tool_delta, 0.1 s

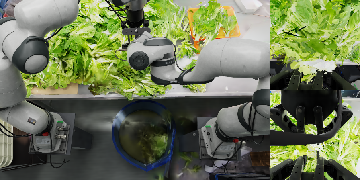R 2 910 539, -3 76 65, 100 0 5, 27. L -1 899 574, 1 96 -26, 100 1 5, 31. Camera 1193, 0 95 31, 100 0 0

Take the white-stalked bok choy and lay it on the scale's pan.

R499500500500500500499 L500500500500500500522
